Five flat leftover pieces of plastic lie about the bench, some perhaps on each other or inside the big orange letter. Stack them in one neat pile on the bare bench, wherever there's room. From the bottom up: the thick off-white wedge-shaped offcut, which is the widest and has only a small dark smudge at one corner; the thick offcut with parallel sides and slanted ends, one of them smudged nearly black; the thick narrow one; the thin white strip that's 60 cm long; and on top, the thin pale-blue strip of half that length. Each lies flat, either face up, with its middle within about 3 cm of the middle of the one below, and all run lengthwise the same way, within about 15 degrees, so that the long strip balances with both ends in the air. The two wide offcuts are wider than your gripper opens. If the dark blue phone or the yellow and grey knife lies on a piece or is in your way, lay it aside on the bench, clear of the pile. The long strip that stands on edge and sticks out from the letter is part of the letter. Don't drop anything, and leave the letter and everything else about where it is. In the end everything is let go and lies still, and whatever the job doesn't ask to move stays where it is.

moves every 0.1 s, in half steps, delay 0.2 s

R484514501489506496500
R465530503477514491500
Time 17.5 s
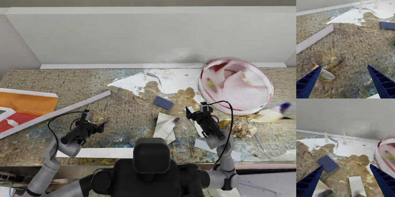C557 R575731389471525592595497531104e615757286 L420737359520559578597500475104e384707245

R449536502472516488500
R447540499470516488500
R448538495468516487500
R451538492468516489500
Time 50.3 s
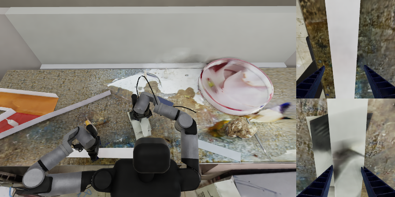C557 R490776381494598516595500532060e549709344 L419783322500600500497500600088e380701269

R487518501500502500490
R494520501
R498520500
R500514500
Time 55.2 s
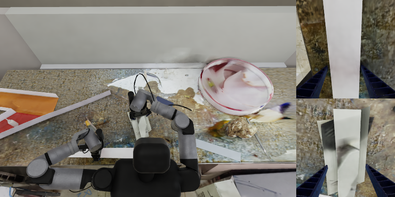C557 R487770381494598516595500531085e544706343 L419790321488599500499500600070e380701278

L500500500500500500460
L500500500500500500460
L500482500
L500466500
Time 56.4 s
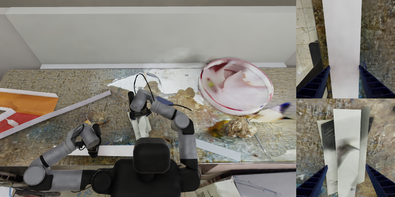C557 R487770381494598516595500531085e545706343 L419775321488599500499500600065e380700275

R524502493500512500500 L521498517500510500490
R548504483500522500500 L540496535500520500490
R562510478500526500500 L552496545500526498490
R563512474500528500500 L554498546500528498490
R565512473500528500500 L556498546500528500490
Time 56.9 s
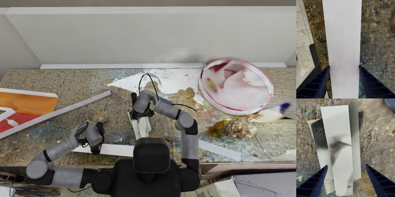C557 R493770379496598517598500519085e552705343 L424774325488599500508501600065e382699283

R565510473500528500500 L555498548502528500490
R564510474500528498500 L555498552502530500490
R563512474500528500500 L553496552502528500490
R565512473498528500500 L555496552502528500490
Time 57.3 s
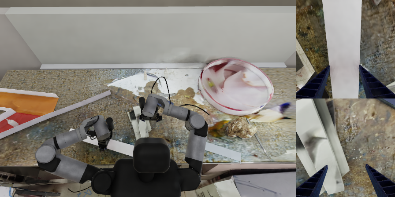C557 R507771374500598518600500496085e566704342 L435774334489599502529501596065e387696298

R565510473498530500500e557486479 L555496552502528498490
R564510474500530500500e556484477 L555498552502528498490
R566508477500528500500 L553498552502528500490
R565510473500528500500 L555498550502528500490
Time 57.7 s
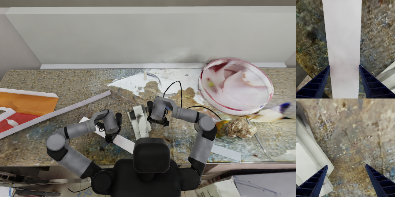C557 R520773369504598517596500474085e578703339 L446774344490599505548501588065e395695311

R565510473500530500500 L555496550502526500490
R564510474498530500500 L555496550502526500490
R564512474498530500500 L553496552502528500490
R564512474500530500500 L553496552502528500490
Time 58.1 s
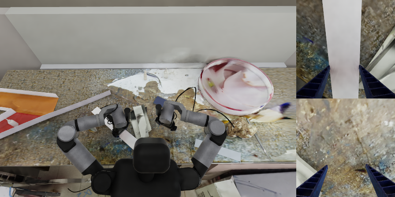C557 R532774365507598516589501455085e588701334 L456774352491599507563501578065e403696320

R565510473500530500500 L553498550502526498490
R564510474500530500500 L555498550502526498490
R563510474498530500500 L555498552502526500490
R565510473498530500500 L555498550500526500490
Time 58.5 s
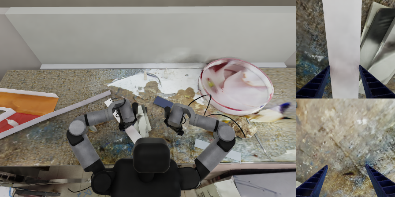C557 R546776361511598514577501436085e598701326 L467773362492599509578500563065e414697328

R565510473500530500500 L553496550500526500490
R564510474500530500500 L546496544502522500490
R563510474500530500500 L539496539502520500490
R564510474500530500500 L529496528502514500490
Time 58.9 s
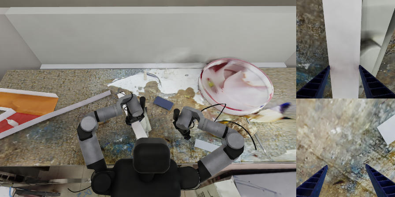C557 R561778355514598511558501418085e608701315 L479773372495599510590501544065e426699335

R564510474498530500500 L522498523502508498490
R564510476498530500500 L517502518502508500490
R564510474500532500500 L517506518502508500490e524496503
R564510474500532500500 L514514513500508500490e518498502
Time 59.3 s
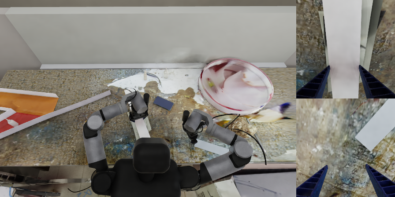C557 R573779351516598507541500409085e614700306 L484773377496599511593500536065e433701337

R564510474500530500500 L508518510
R564510476500530500500 L505520503
R566510477500532500500 L502520500
R566508477500532500500 L500516500
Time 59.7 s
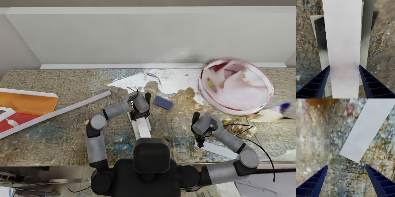C557 R588781345517598503517500401085e618699293 L487775380496599511595500531065e436701337

R566508475500532500500 L500512500
R560508478500530500500 L502506500502502500526
R555508481498526500500 L500504502502502500526
R540506486500520500500 L500488502500500500521
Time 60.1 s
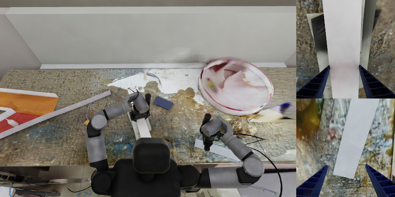C557 R601782340517598499494501400085e620699284 L487778380497599511595500531067e436702338

R527504489500514500500 L498472502
R520504492500510500500 L502460500
R517504495500508500500e495488495 L502462500
R513504495500506500500e495488495 L502470500
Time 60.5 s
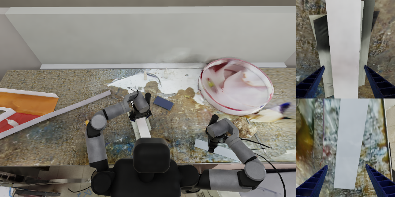C557 R609783337517598497481500402085e620698279 L487775380496599511595500531089e436701337

R509502498 L502482500
R509500498500504500500 L502494500e505486495
R513502497500506500500 Le505488495
R513502495500506500500
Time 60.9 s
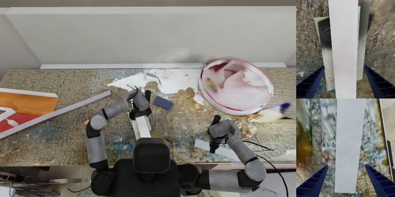C557 R611784337517598496477500403085e620697278 L487770380497599511595500531089e437698337

R507502495
R507502497500504500500
R509502498
R511502496500506500500
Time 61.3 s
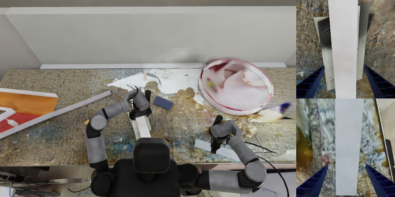C557 R613784336517598496474500404085e619697277 L487770380496599511595500531089e437697336

R509502496
R507502497500504500500
hold
hold
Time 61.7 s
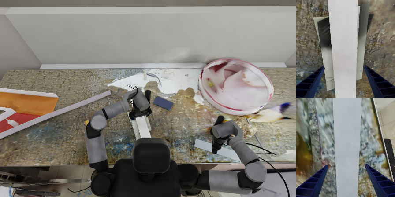C557 R615784335517598495471500404085e619696277 L487770380497599511595500531089e437697336

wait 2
R500506498
R500512498
R500512498
R498512498500502500500
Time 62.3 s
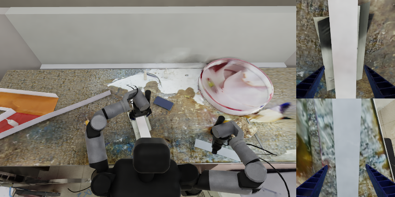C557 R616785335517598495470501405085e619696276 L487770380497599511595500531089e437697336

R498514498
R498514498
R498514500
R496514499
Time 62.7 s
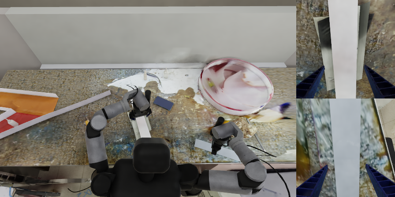C557 R616787335517598495468501405085e619696276 L487770380497599511595500531089e437697336

R496514499
R498510500
R498506500
R498504500
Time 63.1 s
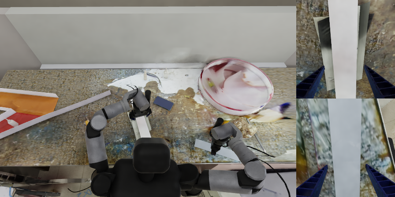C557 R616789335517598495468501405085e620697277 L487770380497599511595500531089e437697336

R498506500
R500500500
hold
R500498500
hold
R500500500500500500460
